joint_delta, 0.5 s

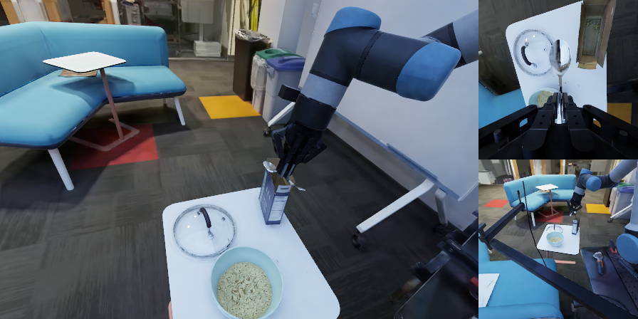R joints -168 -69 112 -134 -74 33, 492 313 243, -3 27 -96, -35 -91 -24, 7. Camera 228 639 543, 65 -49 -59, -53 -84 11

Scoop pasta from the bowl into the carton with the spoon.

R577525507609554251493
